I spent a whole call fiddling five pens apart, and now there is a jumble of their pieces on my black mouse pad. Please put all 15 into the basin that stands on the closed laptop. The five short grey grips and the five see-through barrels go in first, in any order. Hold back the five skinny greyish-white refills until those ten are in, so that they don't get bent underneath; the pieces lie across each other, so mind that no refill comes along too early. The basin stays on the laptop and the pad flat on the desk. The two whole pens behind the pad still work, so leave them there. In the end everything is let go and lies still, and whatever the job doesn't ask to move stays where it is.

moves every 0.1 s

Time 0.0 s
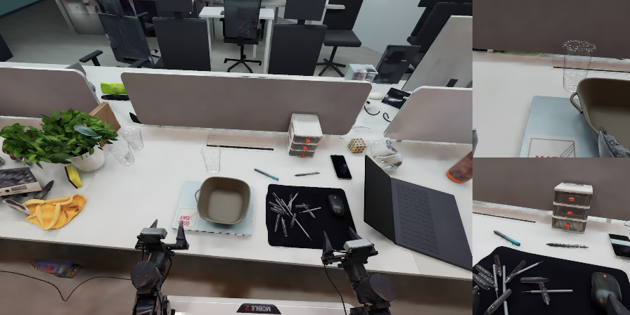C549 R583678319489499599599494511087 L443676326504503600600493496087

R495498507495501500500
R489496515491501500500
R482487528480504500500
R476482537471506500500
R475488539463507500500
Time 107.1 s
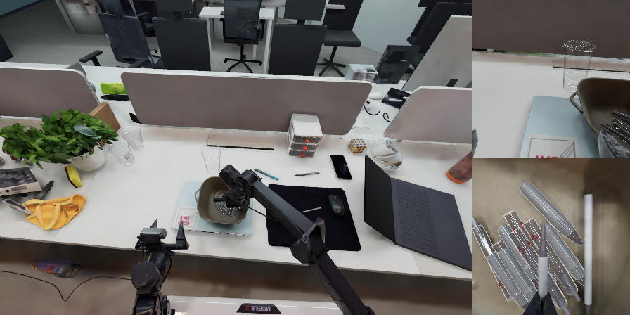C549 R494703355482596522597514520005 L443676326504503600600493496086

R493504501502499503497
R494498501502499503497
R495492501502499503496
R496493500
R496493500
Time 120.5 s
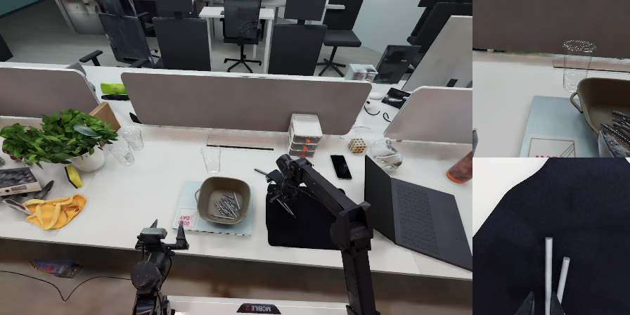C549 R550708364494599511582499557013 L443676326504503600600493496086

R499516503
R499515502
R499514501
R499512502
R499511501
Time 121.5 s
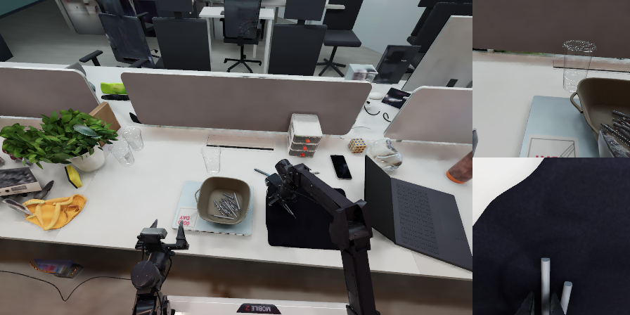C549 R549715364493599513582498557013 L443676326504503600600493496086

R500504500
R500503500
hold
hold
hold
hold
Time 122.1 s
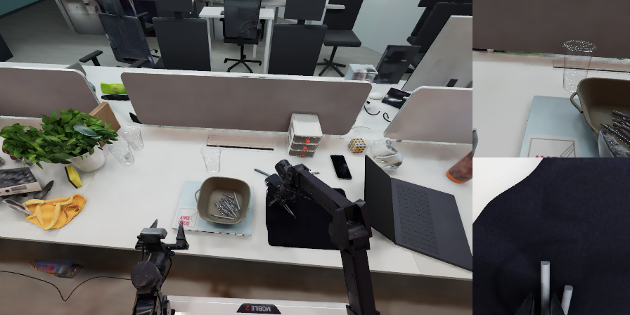C549 R549716364493599512582498557013 L443676326504503600600493496086

R500500500500499500488
R500500500500499500488
hold
hold
R500492499
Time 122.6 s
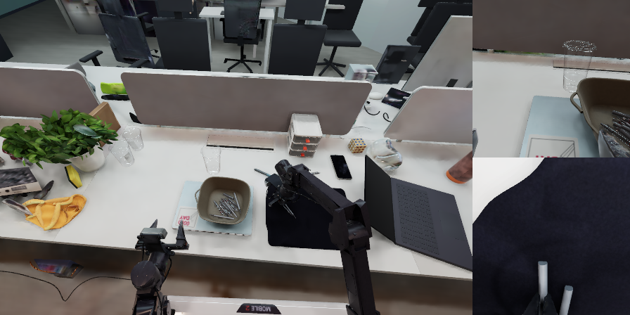C549 R549716364493599512582498558005 L443676326504503600600493496086

R500484499
R496465499
R493448498
R490453495
R491467492
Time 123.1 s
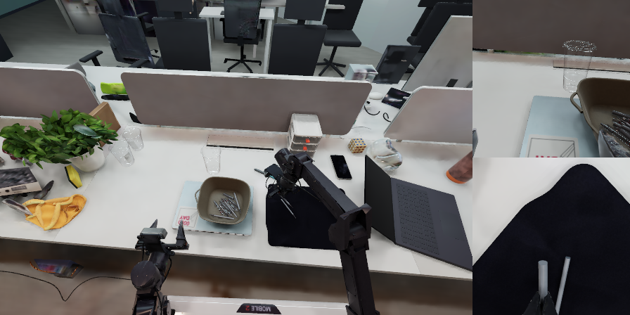C549 R546699365492599514581498559005 L443676326504503600600493496086

R496486493
R500497496
R502500498
hold
hold
R501498500
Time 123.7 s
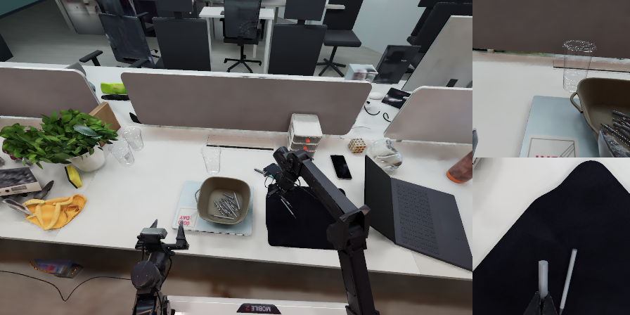C549 R546698364493599512581499559005 L443676326504503600600493496086

hold
hold
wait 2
R494493500501502501496
R487486500501503502496
R468475497501506505496
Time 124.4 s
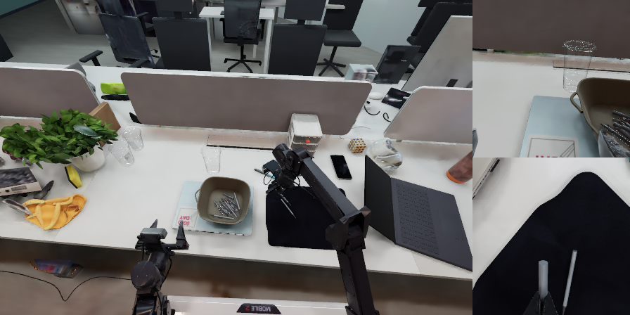C549 R542692365492598515583499556005 L443676326504503600600493496086

R454469494501510508496
R440469491503514514496
R434475489505517518496
R429490493505518518496
R425498498506518519496
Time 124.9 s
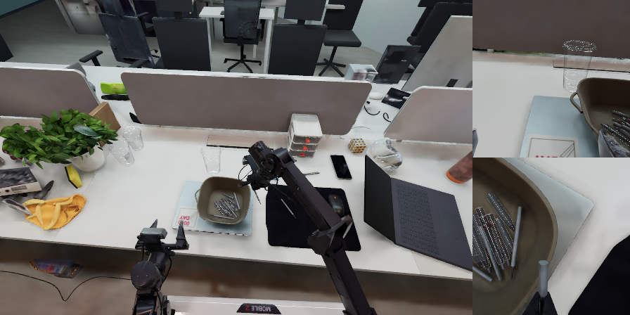C549 R513682363476593527592513537005 L443676326504503600600493496086

R436518501502516514496
R449535503499514508496
R469542504497509502496
R481538503498504499496
R490524504
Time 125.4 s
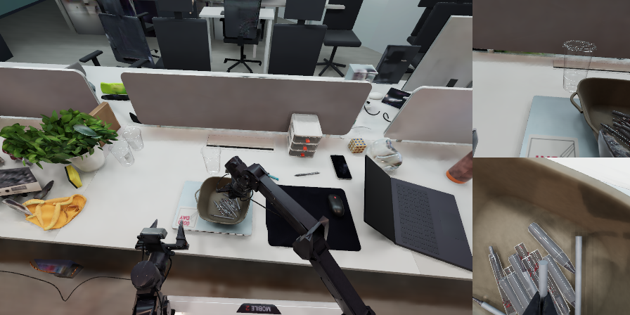C549 R495697363473592528595521523005 L443676326504503600600493496086

R493515504
R495507503
R496497502
R496494501
R497494501
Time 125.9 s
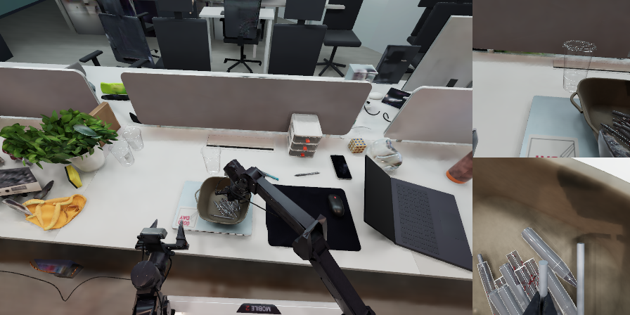C549 R494702363474592528595520522005 L443676326504503600600493496086

R497495501
R498495501
R498496501
R499498501
hold
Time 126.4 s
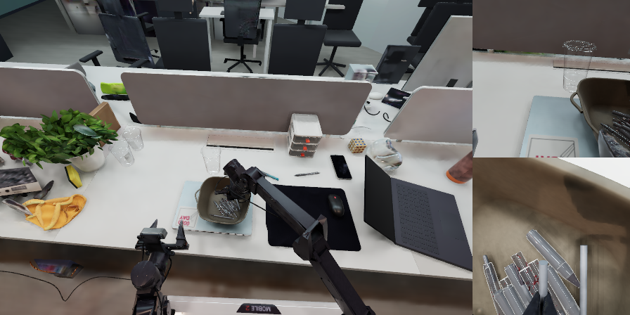C549 R493701364473592530595521523005 L443676326504503600600493496086

hold
R500501500499500500514
R500500500499500500514
R504494499499500499510
R508489498
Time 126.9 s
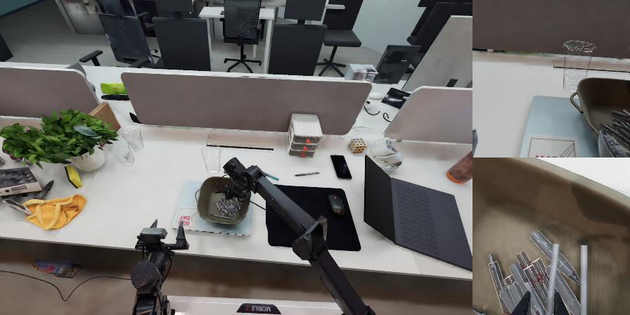C549 R494698364473591530595521523017 L443676326504503600600493496086

R527473498499499498500
R545464497498498497500
R562467497498493494500
R572477498498490491500
R574499496496487488500
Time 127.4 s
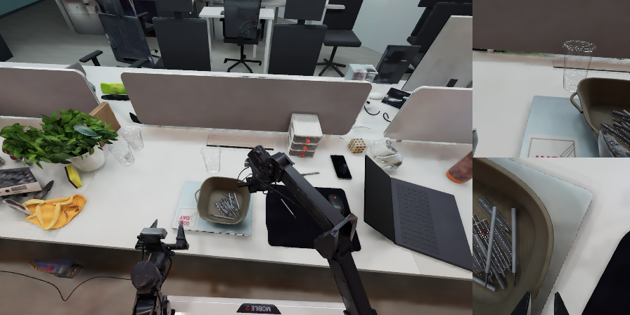C549 R516686362479594526595514526017 L443676326504503600600493496086

R573510495495486488500
R568522495495485488500
R566529498496485489500
R553540500498488491500
R543546502499490494500
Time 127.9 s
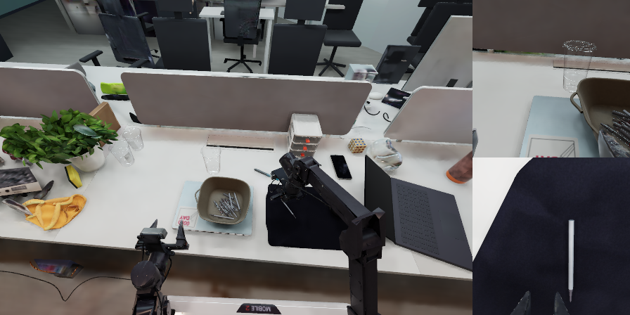C549 R552701358494599512590500544017 L443676326504503600600493496086

R524540503501493498500
R512532505502496500500
R502522506503498501500
R500518505
R500513503
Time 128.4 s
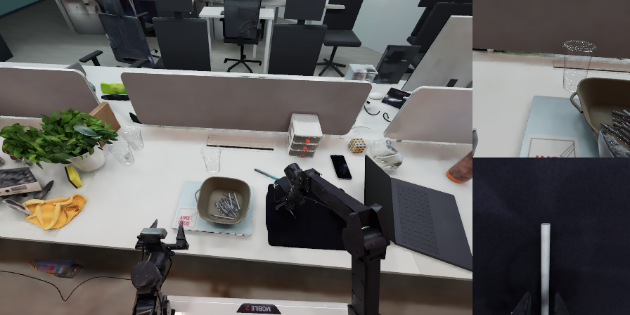C549 R557714358495599514588498548017 L443676326504503600600493496086

R500510501
R500506501
R501503501
R501503500
R501502500
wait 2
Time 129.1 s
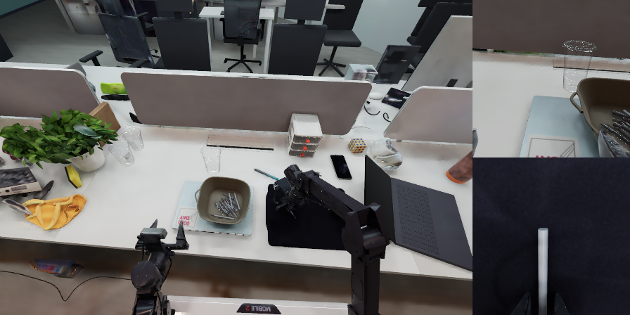C549 R557716358495599514588498548017 L443676326504503600600493496086

hold
hold
hold
hold
R499501500500500500483
R499501500500500500483
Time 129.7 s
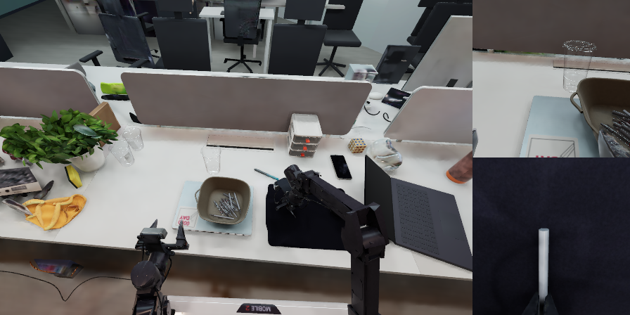C549 R557716358495599513588498548006 L443676326504503600600493496086

R499501500500500500495
hold
R499492500
R499484500
R496466498
R493450497
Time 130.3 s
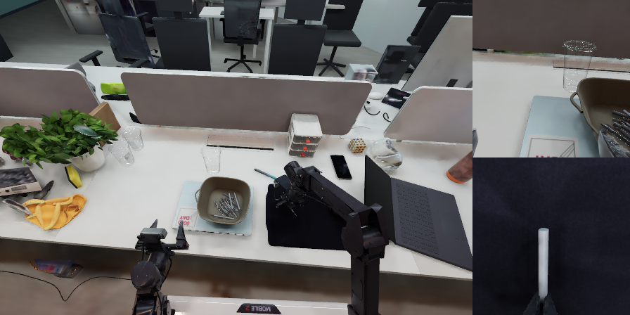C549 R556709359495599513587498549005 L443676326504503600600493496086

R491452497
R492466495
R497485494
R500495496
R502500498
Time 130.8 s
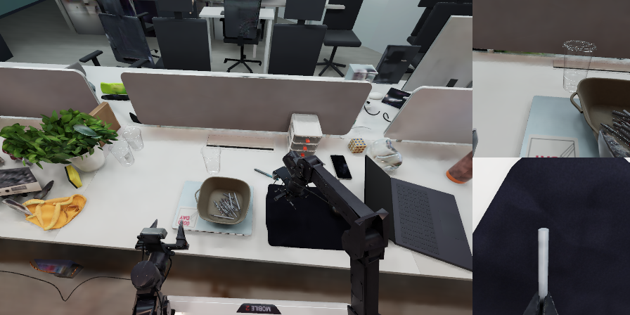C549 R553697358494599513587498549005 L443676326504503600600493496086

hold
hold
hold
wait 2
R492494499500501501496
R484488498500502502496
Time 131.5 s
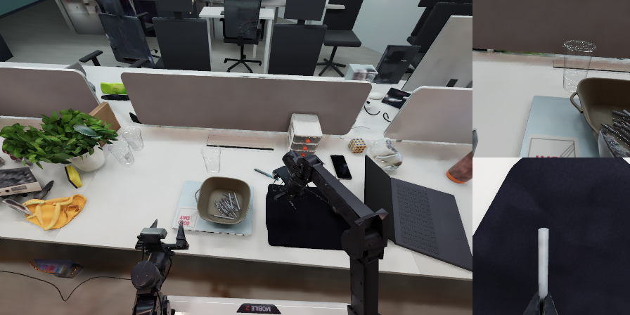C549 R552696359495599514588498548005 L443676326504503600600493496086

R461477495501505505496
R444471492501507507496
R429472489501510510496
R426478488500513511496
R425491489500514511496
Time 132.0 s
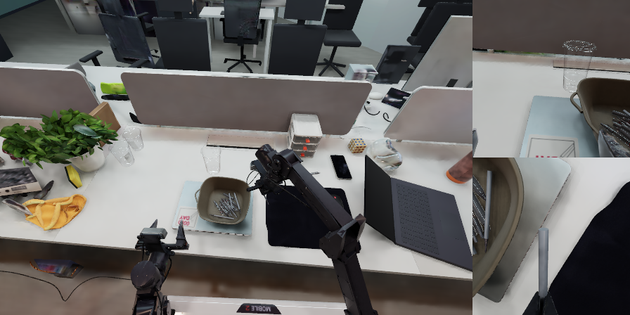C549 R522683358484597521593507536005 L443676326504503600600493496086

R425500489500515511496
R432518491500513509496
R441532491500511507496
R459537498501507504496
R471536503502504503496
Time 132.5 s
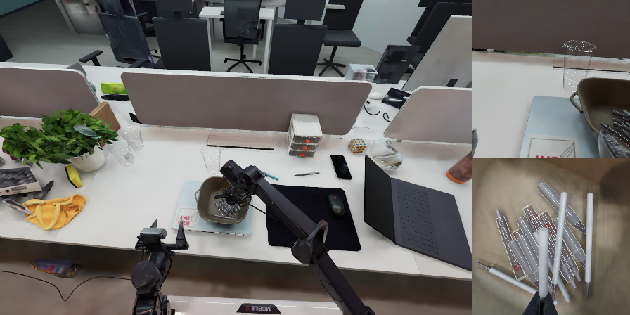C549 R494697354479595523596516522005 L443676326504503600600493496086

R484524505503502502496
R491512506504501503496
R494501503503500502496
R495493504503500503496
R497493502
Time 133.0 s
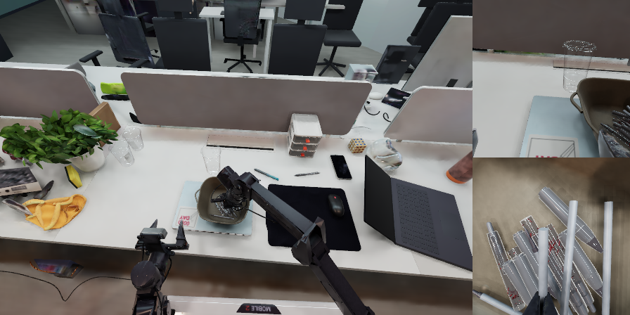C549 R491703355478594525596517521005 L443676326504503600600493496086

R498496501
R497493501
R497493501
R498496500
R499497500
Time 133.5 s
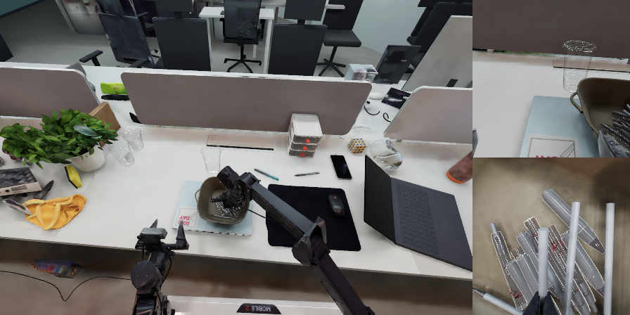C549 R491702355477594525596518522005 L443676326504503600600493496086

hold
hold
hold
R500499500500500500537
R500499500500500500537
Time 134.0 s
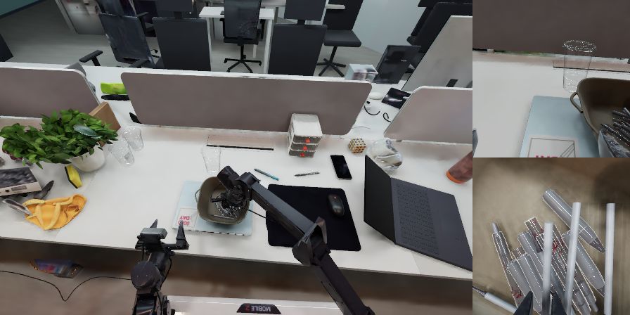C549 R491702355477594526596518522024 L443676326504503600600493496086

R500491500500500500526
R501483499500500499506
R503473497506488497500
R507469492512476494500
R508462491518466495500
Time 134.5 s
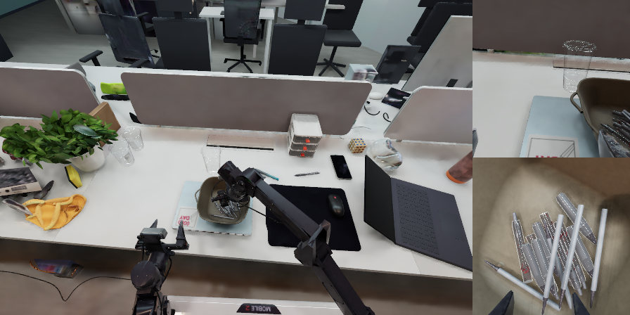C549 R493690353475592530591512540040 L443676326504503600600493496086

R506457493523462497500
R505469494518470498500
R505480493512479498500
R503493495506489499500
R499498498502495500500
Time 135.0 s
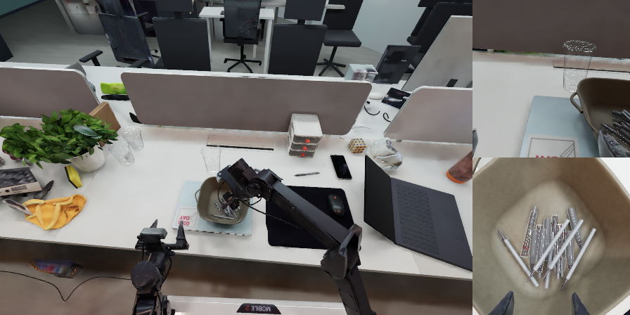C549 R496678350466586538572498569040 L443676326504503600600493496086

R497501501
R497502500
R498503500
R498503500
R498503500
